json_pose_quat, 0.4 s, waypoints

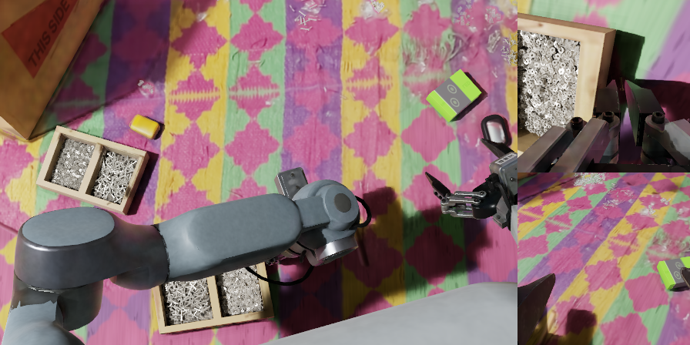R 302 -333 231, 80 21 -57, 26 -97 1, 101. L 254 -39 18, -1 24 -97, 7 -97 -24, 9. Camera 107 27 1183, 25 -7 -96, -27 -96 0
{"right": {"position": [0.302, -0.333, 0.231], "rotation": [0.056, -0.877, -0.119, -0.463], "gripper": 0.101}, "left": {"position": [0.254, -0.039, 0.018], "rotation": [0.119, -0.992, -0.037, 0.001], "gripper": 0.009}}

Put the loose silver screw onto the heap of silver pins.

{"left": {"position": [0.251, -0.039, 0.011], "rotation": [0.119, -0.992, -0.035, 0.004], "gripper": 0.008}}
